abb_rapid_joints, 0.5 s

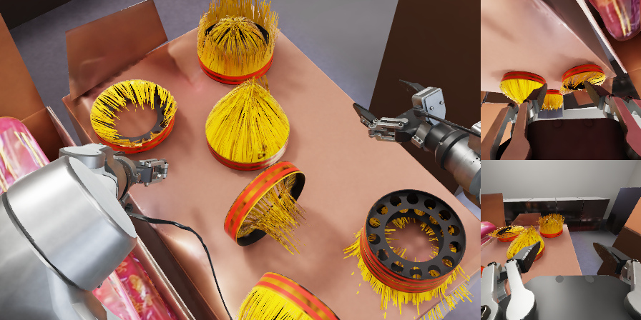R joints -65 44 21 132 54 -31 29, 540 -205 910, 95 16 -26, 16 -99 0, 100. L joints 107 70 -31 -97 46 8 -17, 619 207 828, 58 -38 -72, 56 83 0, 69. Camera 34 260 1710, 49 -20 -85, -38 -93 0
T_ROB_R: MoveAbsJ [-65.3,44.5,21.4,131.6,53.8,-31.3,28.7], vmax, fine, tool0;
T_ROB_R: g_MoveTo 100.4;
T_ROB_L: MoveAbsJ [107.2,69.6,-30.6,-97.2,45.8,8.0,-16.6], vmax, fine, tool0;
T_ROB_L: g_MoveTo 69.2;

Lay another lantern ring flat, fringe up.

T_ROB_L: MoveAbsJ [103.3,71.9,-29.9,-99.2,49.3,4.9,-19.9], vmax, fine, tool0;
T_ROB_L: g_MoveTo 70.6;
